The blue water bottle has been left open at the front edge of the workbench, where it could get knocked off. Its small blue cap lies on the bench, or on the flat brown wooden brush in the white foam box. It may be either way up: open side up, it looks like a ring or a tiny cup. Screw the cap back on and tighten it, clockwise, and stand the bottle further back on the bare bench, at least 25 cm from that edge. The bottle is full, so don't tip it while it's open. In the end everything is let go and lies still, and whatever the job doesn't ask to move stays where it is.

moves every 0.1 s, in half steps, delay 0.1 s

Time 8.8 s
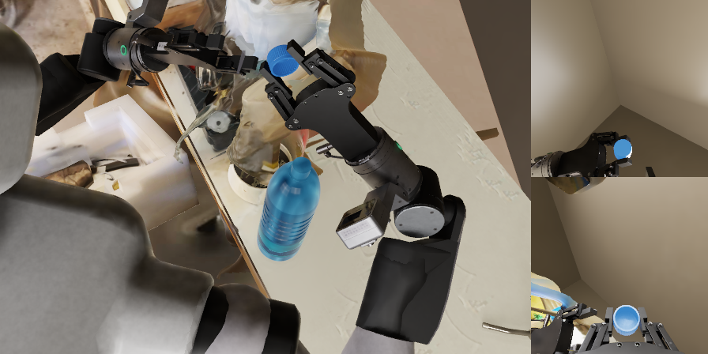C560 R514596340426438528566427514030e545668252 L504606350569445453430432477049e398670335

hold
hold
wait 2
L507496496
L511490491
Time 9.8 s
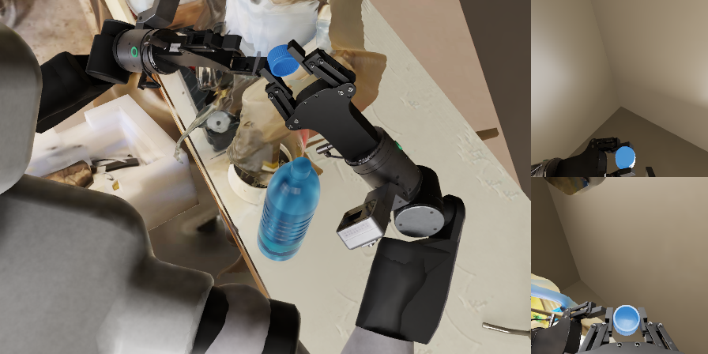C560 R514596340426438527567427514030e545668252 L510603346570446453431431477049e398667339

L528474472
L524478477e513488515
L519482485e507486519
L517488486
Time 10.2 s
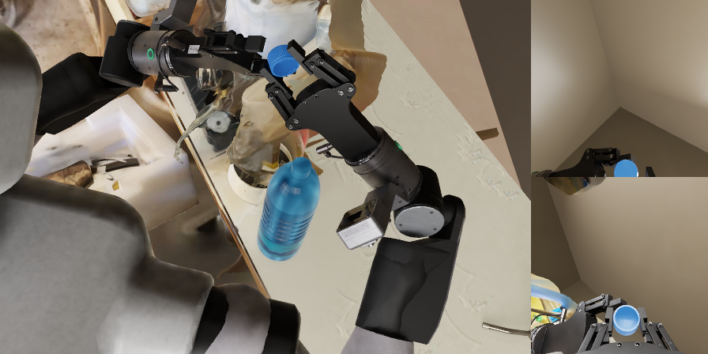C560 R514596340426438527567427514030e545668252 L515598342569445453430432477049e403666340

L512492489
L508492491
L504494495e497490511
L501496497e494492510
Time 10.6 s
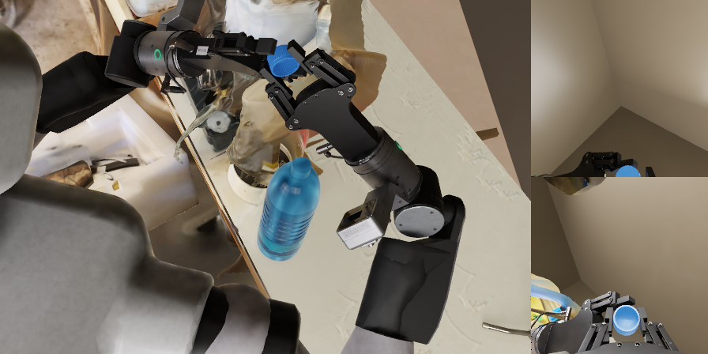C560 R514596340426438527567427514030e545668252 L518596340569445453430432477049e404665341

L499502498503500501460
L499500498502500499460
L499500498500500500464
L502502499501500502472
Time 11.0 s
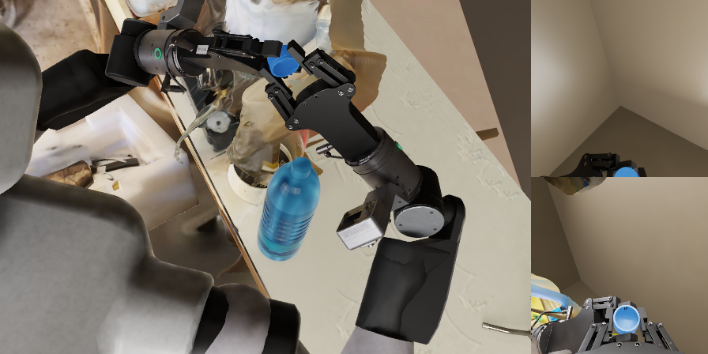C560 R514596340426438527567427514030e545668252 L517596340569446452430432477030e403664342

L500502500500500500472
L500502500500500500472
hold
hold
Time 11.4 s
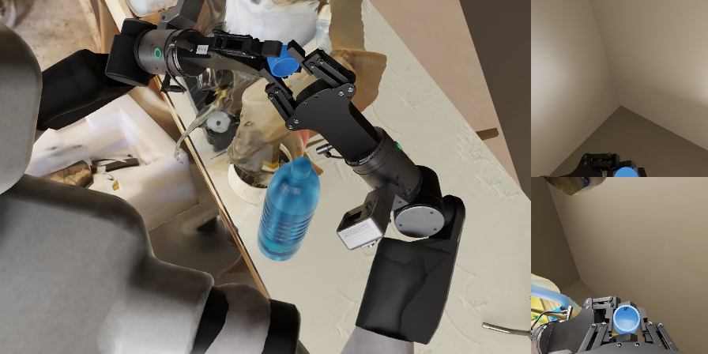C560 R514596340426438527567427514030e545668252 L517596340569446452430432477030e403664342

hold
hold
R501500502500500500517
R501500502500500500517
R500500500500500500515
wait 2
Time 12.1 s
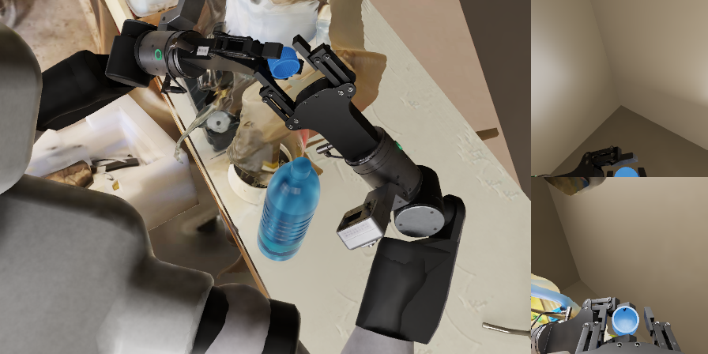C560 R514596340426438527567427514045e545668252 L518597340569446452431432477030e403664342

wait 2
R506504499
R511508496
R521518492497502499500
R527526491496502500500
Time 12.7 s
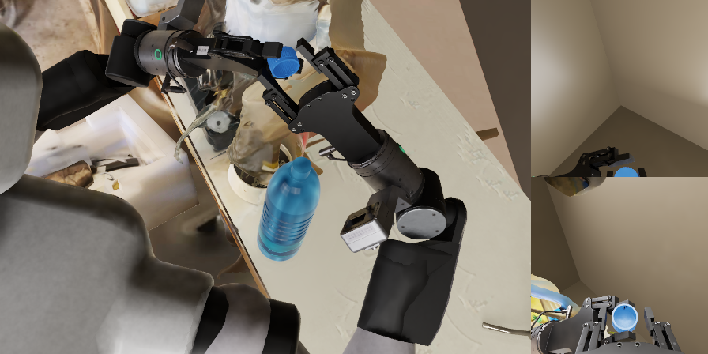C560 R516597339426438527567427514045e545668250 L518597340569446452431432477030e403664343

R536538486484502505500 Le490488515
R540546481475502510500 Le488486516
R540554477464504514500 L501510497510500506490
R539556475457506518500 L499516498517498509490
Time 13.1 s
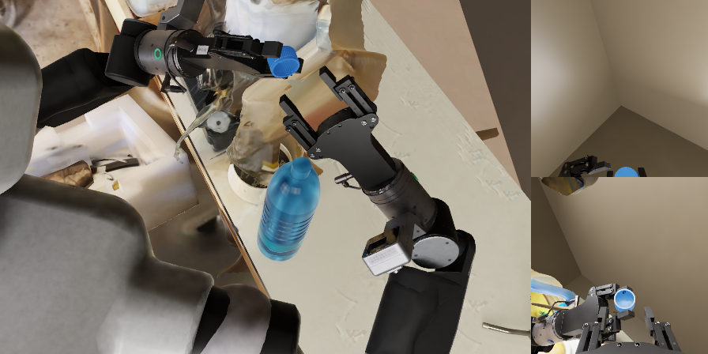C560 R523604336430438535571433522045e543664240 L518597340569447452431432476030e401662344

R534556471451506519525 L499528503529494514490
R532556472446506522525 L497536502535492517490
R531558470445506520516e462408397 L495544503545490522490
R533558469445508520500e466398409 L497552502552488526490
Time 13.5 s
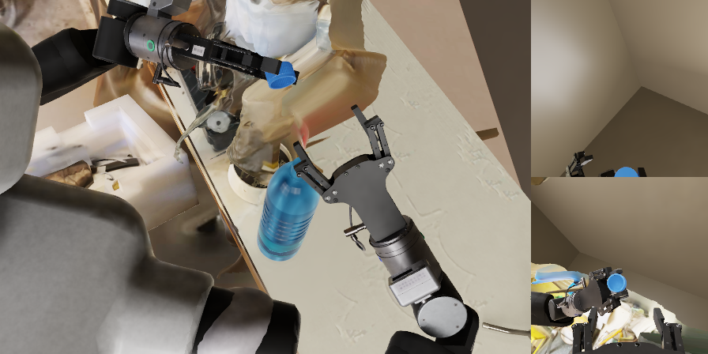C560 R532616330442446561581458540069e534651220 L518605340578470445442432455030e396656350

R531560470443506521500 L495552503554488526490
R530560469446506522500 L493552500554488526490
R522570474451508515500 L494552501554488526490
R518578478455510510500 L493552500554490526490
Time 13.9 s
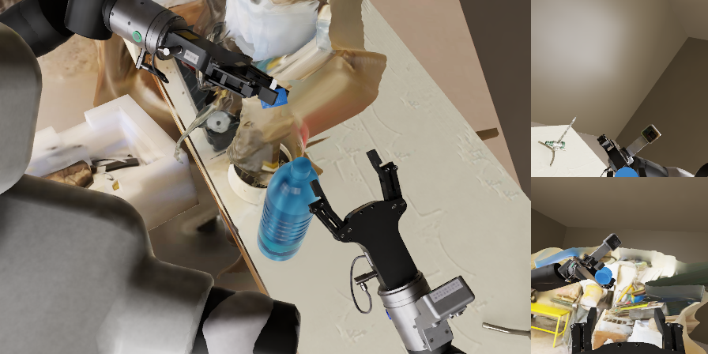C560 R538628324452466581587487547070e527635207 L517617341586508449461446425030e390647356

R510588485462510506500 L493552500554490526490
R504594491466510501500e459494489 L493552500554490526490
R500588496474510499500e458518495 L492552498553490525490e486430529
R500572500484512496500 L494552497552492526490e493424527
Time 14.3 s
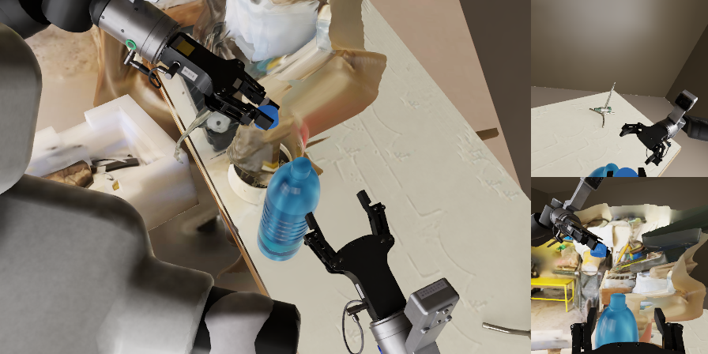C560 R538647322458487590591499542070e521630203 L516629343585541467476473407030e389637361

R497552502491508496500 L492546498545494522490
R497534499495504499500 L495538496537494520490
R500516500 L497528495526496513490e504448514
R500506500e486516504 L497516490517500509490e495442512
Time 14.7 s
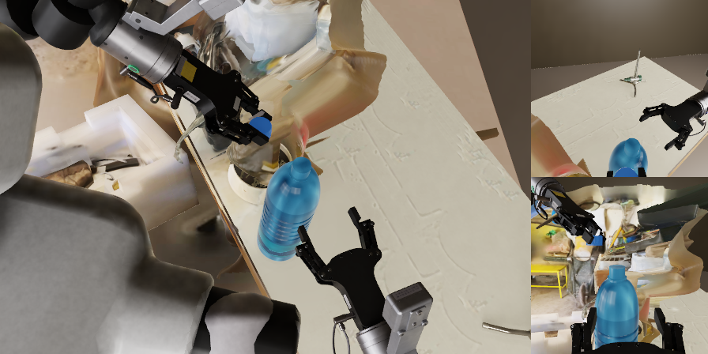C560 R538654323461492592592500539070e518631203 L516636343580558484483495401030e389629364

Re486516504 L495510503508498507490
L497504499
L498504497
L499504498
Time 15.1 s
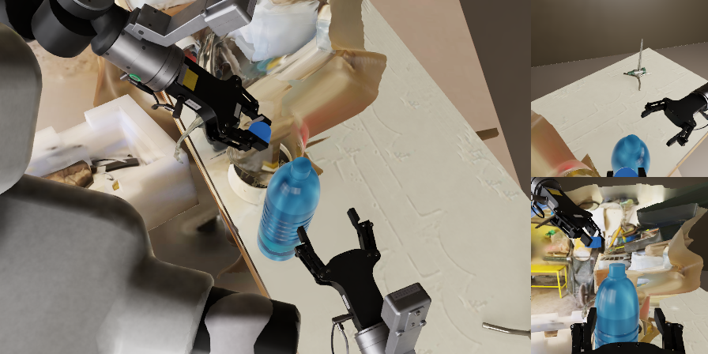C560 R538655323461492592592500539070e516633204 L515637343578561488484500401030e389623365

L498504497
L498504497
hold
hold
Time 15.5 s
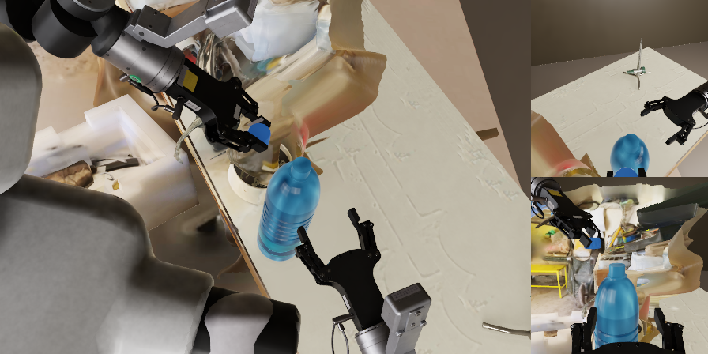C560 R538655323461492592592500539070e516633204 L515638343578562488484500401030e389623365

hold
hold
R496500505 L503500498500494500490
R491500512 L510500497502488499490
R479498524 L520500491501478497490e524486505
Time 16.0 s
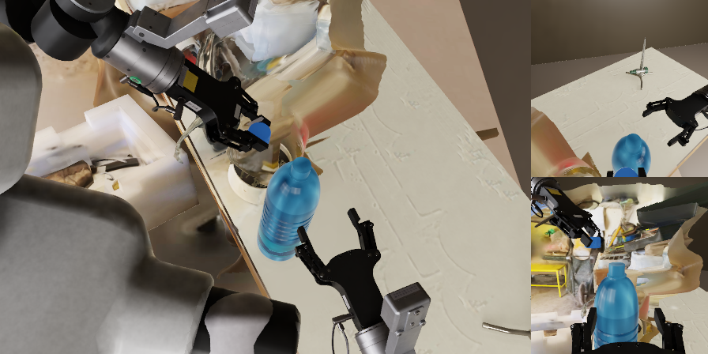C560 R538655323462493592592500539070e516634204 L516638343578562492489500401030e391622366

R472498532 L527500487499466498490e539478507
R467496540 L530504485502458499490
R467494542e495532512 L538504478502456499490
R469492543e499534514 L539506475502466499490
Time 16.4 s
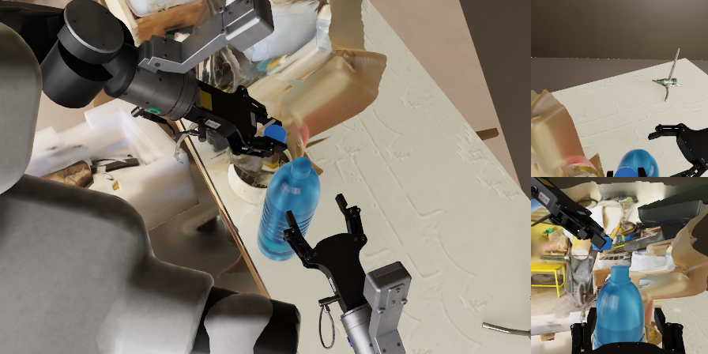C560 R532656331461494592592500539070e517637205 L522638342578560516521499402030e402620366

R478490543 L539506475502474499490
R482492536 L532508484500484500490
R481492532 L528508484500492500490e537450497
R485494522 L519506493e517438502
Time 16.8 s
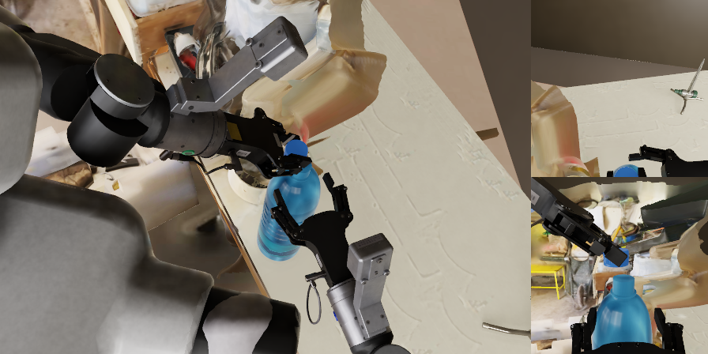C560 R529655338462493592592500538070e518642208 L529640338576560526533498406030e414617365

R490494515 L512502500
R493496508 L505502501
R495496503 Le500486500
R497498502500500500460 Le500486500
